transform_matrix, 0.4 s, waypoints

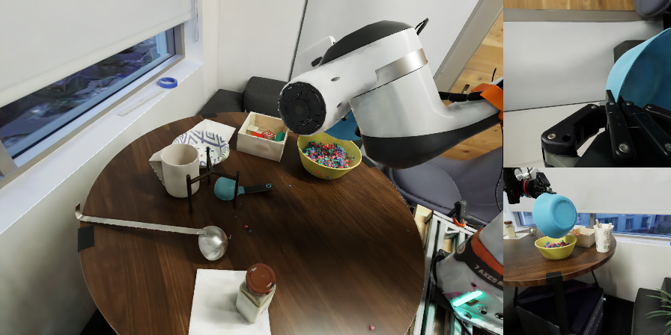R 425 -45 248, 3 -98 -18, 1 18 -98, 4. Camera 307 579 459, 37 -66 -65, -81 -58 12
matrix: -0.999 0.011 0.032 0.425 -0.029 0.177 -0.984 -0.045 -0.017 -0.984 -0.177 0.248; gripper: 0.004

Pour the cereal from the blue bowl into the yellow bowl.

matrix: -0.999 -0.013 0.033 0.423 -0.034 0.174 -0.984 -0.045 0.008 -0.985 -0.174 0.243; gripper: 0.000
